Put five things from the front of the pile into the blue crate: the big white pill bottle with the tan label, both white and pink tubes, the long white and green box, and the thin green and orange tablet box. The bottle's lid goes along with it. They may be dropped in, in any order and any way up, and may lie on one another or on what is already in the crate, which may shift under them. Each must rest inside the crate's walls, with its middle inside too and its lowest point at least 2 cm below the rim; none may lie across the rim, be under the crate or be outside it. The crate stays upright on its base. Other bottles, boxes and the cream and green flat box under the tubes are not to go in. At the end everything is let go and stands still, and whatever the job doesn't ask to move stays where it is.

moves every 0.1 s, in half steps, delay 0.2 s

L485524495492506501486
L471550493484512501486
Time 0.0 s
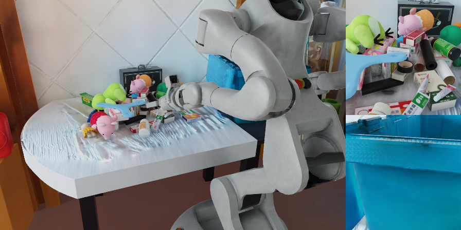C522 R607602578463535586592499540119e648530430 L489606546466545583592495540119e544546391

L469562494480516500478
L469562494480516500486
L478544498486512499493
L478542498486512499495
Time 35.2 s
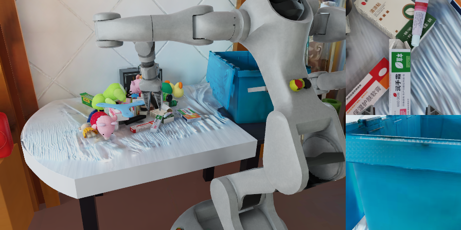C522 R607602578463535586592499540119e648530430 L482625569505597523598500480050e450508476

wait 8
L504524521
L507546540
L514552537
L513556529
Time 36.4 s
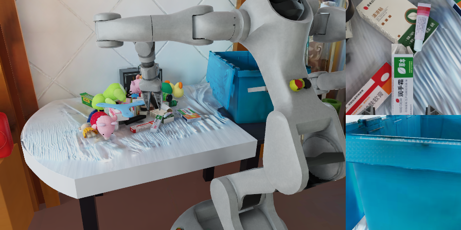C522 R607602578463535586592499540119e648530430 L481627572504597524598500481050e450509478

L510558522
L509554516
L508546512
L507538507
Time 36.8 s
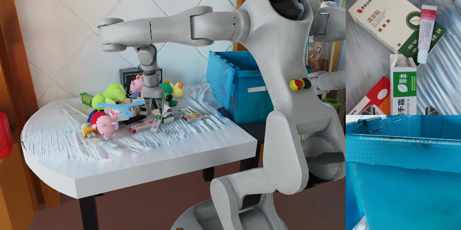C522 R607602578463535586592499540119e648530430 L483636578505597524598500480050e451513486

L507532505
L505526505
L504518501
L502516500
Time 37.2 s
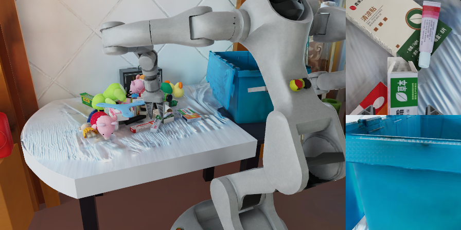C522 R607602578463535586592499540119e648530430 L483643581505597524598500480050e451516489

L502516500
L502516500
L502516500
L502516500
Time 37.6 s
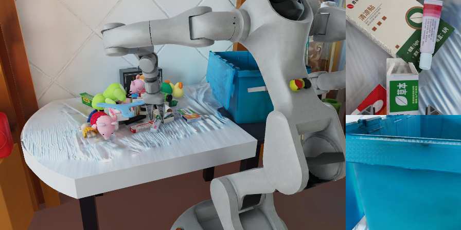C522 R607602578463535586592499540119e648530430 L484645581505597524598500480050e452517491

L502516498
L502512498
L502508498500500500494
L500506498500500500494
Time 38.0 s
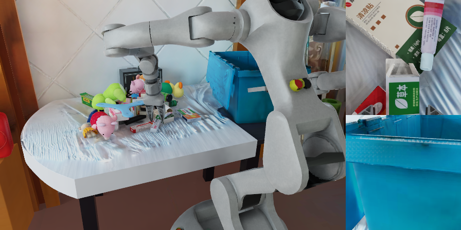C522 R607602578463535586592499540119e648530430 L484647582505597524598500480050e452518492

L501506496498500500488
L501504494498500500488
L501504494498500502488
L501504494498500502488
